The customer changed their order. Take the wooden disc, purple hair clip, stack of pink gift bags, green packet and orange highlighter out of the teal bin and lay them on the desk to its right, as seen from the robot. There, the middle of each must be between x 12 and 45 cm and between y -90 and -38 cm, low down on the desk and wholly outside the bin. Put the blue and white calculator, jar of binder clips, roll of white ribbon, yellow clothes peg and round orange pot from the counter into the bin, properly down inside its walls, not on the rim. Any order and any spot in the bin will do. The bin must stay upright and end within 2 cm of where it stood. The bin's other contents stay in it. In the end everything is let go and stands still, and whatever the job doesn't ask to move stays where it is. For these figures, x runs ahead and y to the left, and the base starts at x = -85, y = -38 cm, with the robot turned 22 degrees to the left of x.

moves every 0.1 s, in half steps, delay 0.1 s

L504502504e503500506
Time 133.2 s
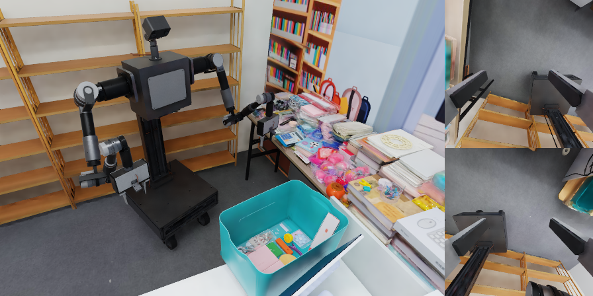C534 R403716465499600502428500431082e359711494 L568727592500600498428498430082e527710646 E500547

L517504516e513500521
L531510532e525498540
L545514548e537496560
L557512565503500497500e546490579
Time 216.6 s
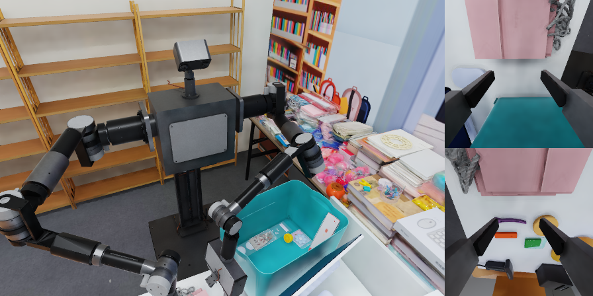C534 R456719339486599492554501416054e378628353 L496717362485599492447499585062e567617427 E500547

R421404517500542494500e407434511 L498364495
R401422520499548493500e388440521 L503366499
R390434524499548491500 L507366503
R385440526499548491500 L551402523498488499495
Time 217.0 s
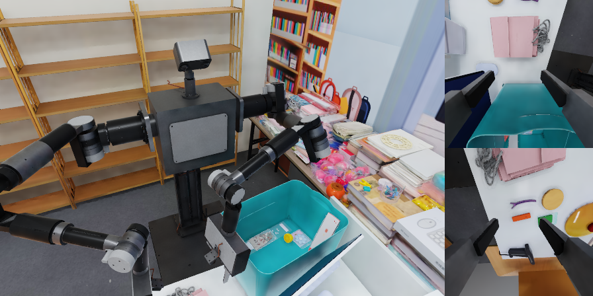C534 R439700344490599496527499404054e359615355 L496689362485599493447499585062e571602431 E500547

R384440528499548491500 L589440546501478498495
R385440526501548492500 L614472558503474497495
R387440527499548491500 L620492560503474499500
R399446525499544491500 L624496562503474497500
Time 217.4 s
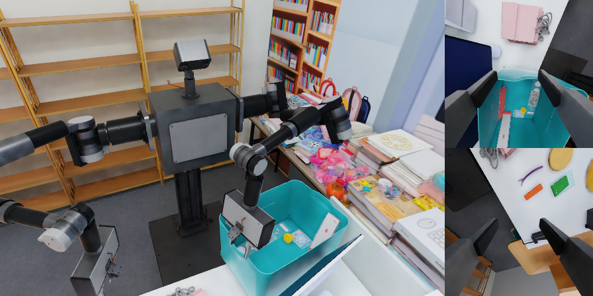C534 R414687351495600500490500401054e332610367 L515677372488599492434498575054e588590438 E500547

R409454521500540494500e405484578 L623498564505472498500
R438468514500528496500e438486557 L619498562503474499494
R460478507500516496500 L622498561503474499494
R481490505499508497500 L621500564505474498495
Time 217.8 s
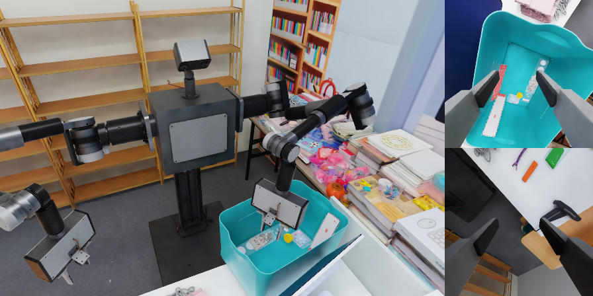C534 R398678355499600501465501406054e314608380 L540677386491599493420497560048e610585452 E500547

R496498500 L621498563503472497500e581484583
L619498564503472497500e577488588
L621498564505472498500
L619498562504472500493
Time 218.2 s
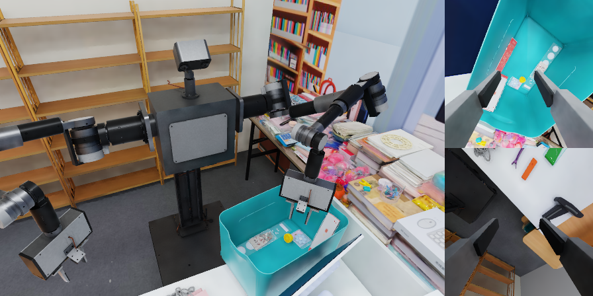C534 R396678356500600501463501407054e312608382 L566677400494600494410497543044e627583469 E500547

L619500562503472499493
L617500563503474499495
L617498563503474499500
Re501488503 L619498564503472499500
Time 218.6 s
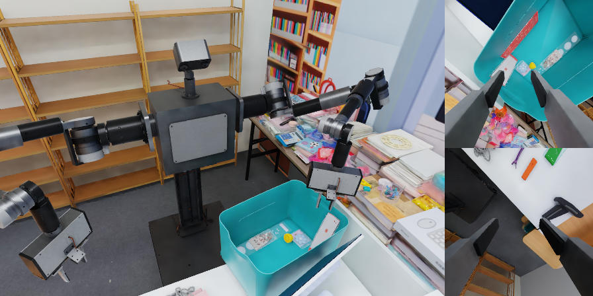C534 R396678356500600501463501407054e312608382 L591677414497600497403498524035e642587490 E500547

Re501486503 L617500563503472499500
L605500556503474499494
L594500551503478499494
L565500535503486499500
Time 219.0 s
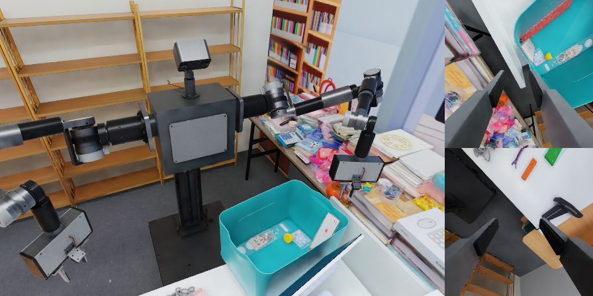C534 R396678356500600500463500407054e312606383 L615677428499600499400499504029e650594509 E500547

L541500521502490501500
L520500510
hold
hold
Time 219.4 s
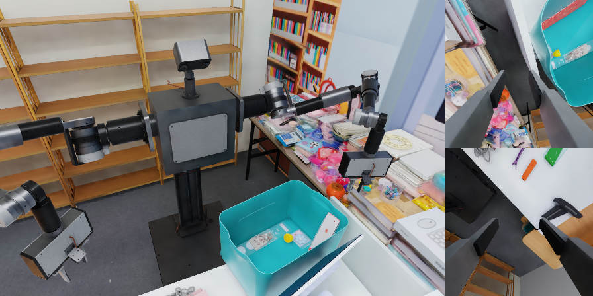C534 R397678356500600500463500407054e312606382 L623677432499600500400499497029e652597516 E500547

hold
B498499506
B497498511
B496497517
B495496519
B495496520
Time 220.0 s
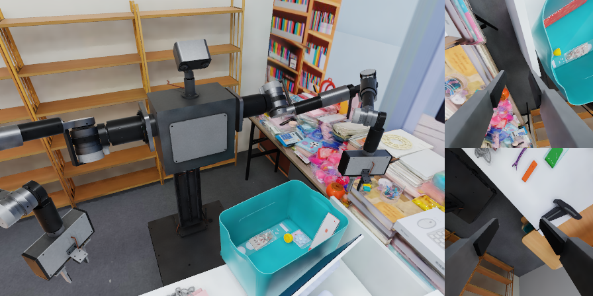C534 R398678355500600500465500406054e314606381 L624677435499600500400499496029e651597519 E500547

B495496521
B495496520
B495496520
B495496521
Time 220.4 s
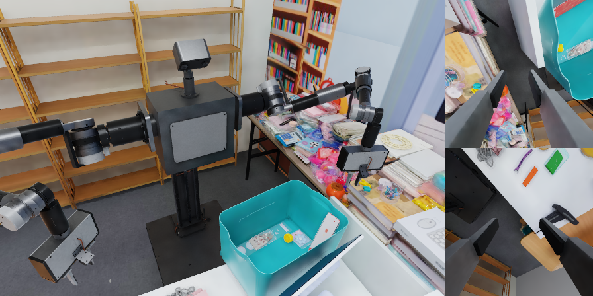C534 R403678354500600500468500405054e317606376 L625677442499600500400499492029e649597527 E500547

B495496521
B495495521
B495495521
B495495520
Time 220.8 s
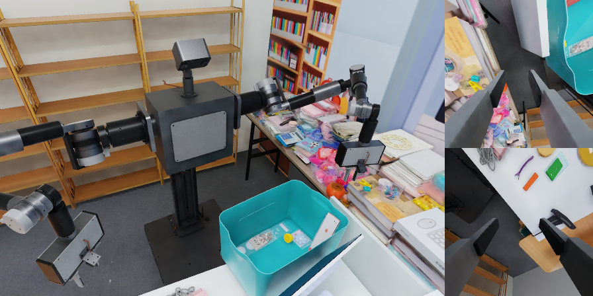C534 R407678352500600500472500404054e321606371 L626677450499600500401499488029e647597535 E500547

B495496520
B495496520
B495496520
B494496521
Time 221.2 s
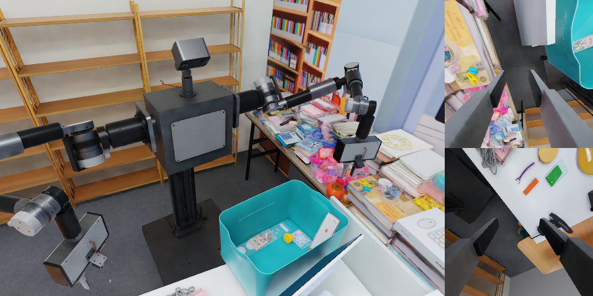C534 R411678351500600500476500403054e324606366 L626677457499600500401499484029e644597543 E500547

B494496521
B494496521
B495496521
B495496521
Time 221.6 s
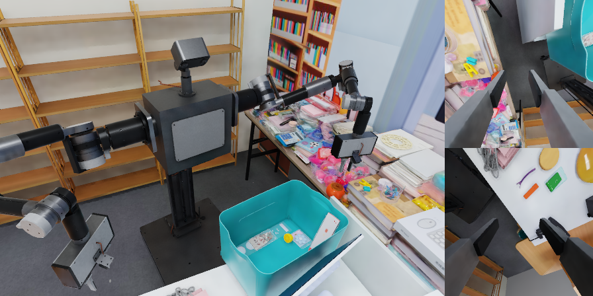C534 R416678350500600500480500402054e328606362 L626677464499600500402499481029e641597551 E500547

B495496521
B495496520
B495496520
B495496520
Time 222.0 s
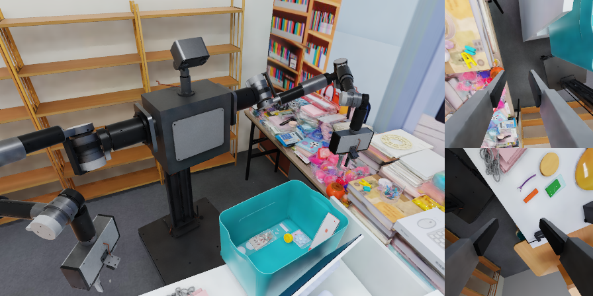C534 R421678349500600500483500401054e333606358 L626677471499600500403499477029e637597559 E500547

B495496521
B495496521
B495496521
B494496521
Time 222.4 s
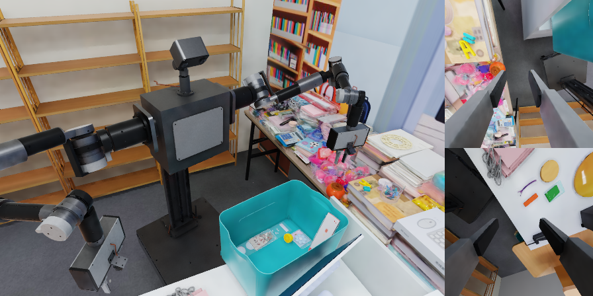C534 R425678348500600500487500401054e337606354 L626677478499600500404499473029e634597566 E500547

B494496521
B494496520
B495496520
B495496520
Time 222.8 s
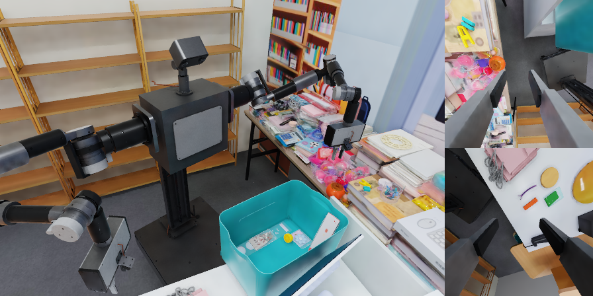C534 R430678348500600500491500400054e341606350 L626677486499600500405499469029e630597574 E500547

B495496521
B496497515
B497498510
B498498505
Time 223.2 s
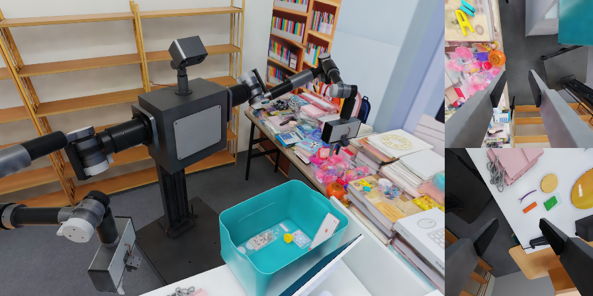C534 R434678348500600500495500400054e345606346 L625677492499600500406499466029e626597580 E500547

hold
hold
hold
hold
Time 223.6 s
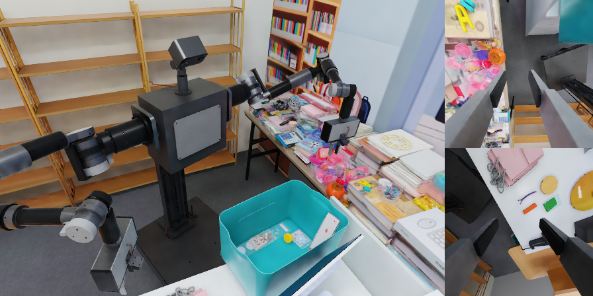C534 R435678348500600500495500400054e346606346 L625677493499600500406499465029e625597582 E500547

L509512505
L519522511
L537540522
L552556529
L562570538
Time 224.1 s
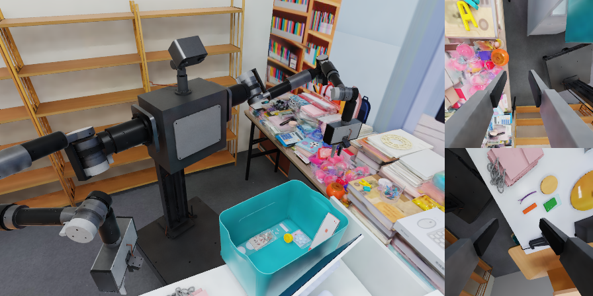C534 R435678348500600500495500400054e346606346 L631683496500600500406500466029e625601584 E500547

L571578544
L567588542
L559596539
L539606526
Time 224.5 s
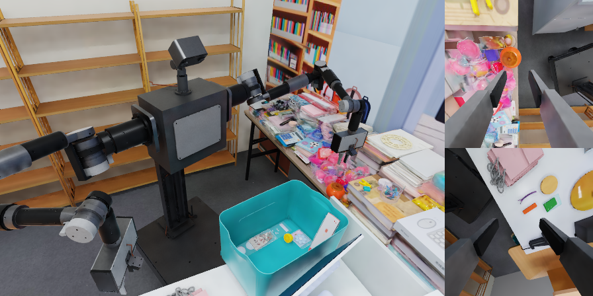C534 R435678348500600500495500400054e346606346 L645700504500600499406500466029e626610589 E500547

L522616517
L511604512
L505590510
L503562505
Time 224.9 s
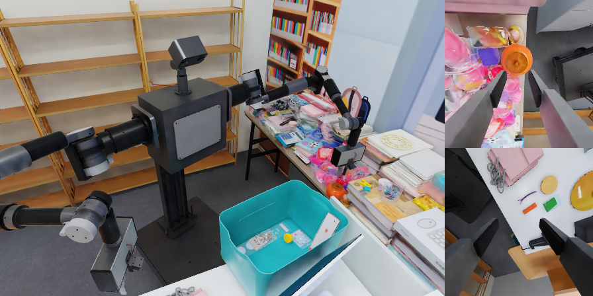C534 R435678348500600500495500400054e346606346 L651723507499600499406499465029e627616588 E500547

L500540506
L500520503
L499504502
hold
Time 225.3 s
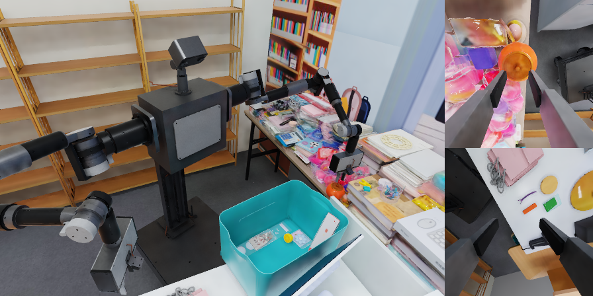C534 R435678348500600500495500400054e346606346 L651730508499600500406499465029e628618585 E500547

hold
L502518501
L500536503
L498542506
L499540504
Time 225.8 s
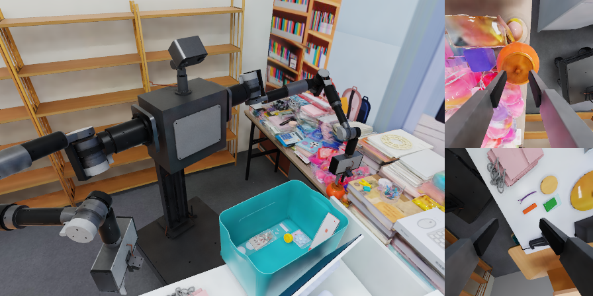C534 R435678348500600500495500400054e346606346 L651735508499600500406499465029e629619584 E500547

L500530503
L500520503
L499514502
L499510502
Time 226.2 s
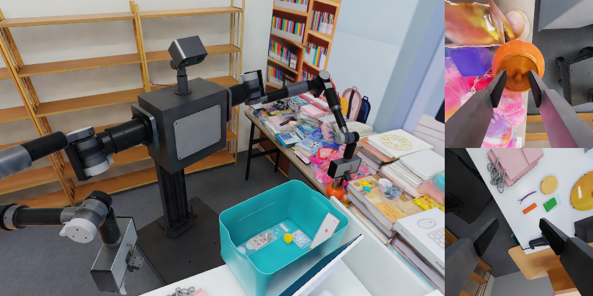C534 R435678348500600500495500400054e346606345 L651740508499600500406499465029e629620582 E500547

L500506500498500499471
L500502500498500499471
L499502502501500498493
L500502503503500500495
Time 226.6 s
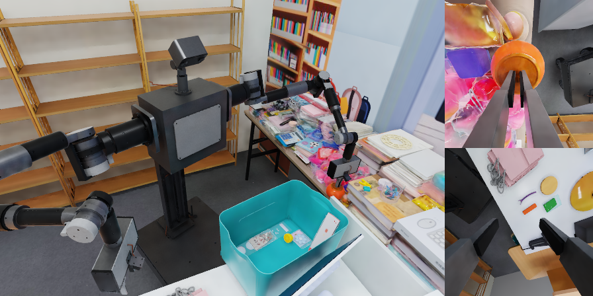C534 R435678348500600500496500400054e347606345 L651741508500600499406500466005e629621583 E500547

L501502501501500501495
L500502500500500500495
hold
hold
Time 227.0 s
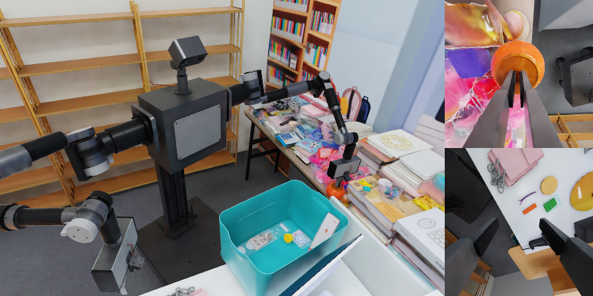C534 R435678348500600500496500400054e347606345 L651741508500600500406500466005e629621582 E500547

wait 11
L500484503
L500466503
L498442499
L497424497
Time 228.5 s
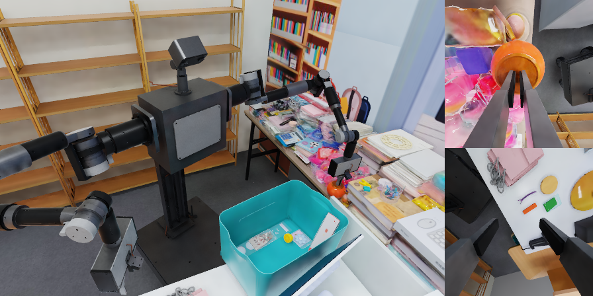C534 R435678348500600500495500400054e346606346 L651736508500600500406500466005e629619584 E500547

L497396495
L495374493
L485370481
L471374469497498500495
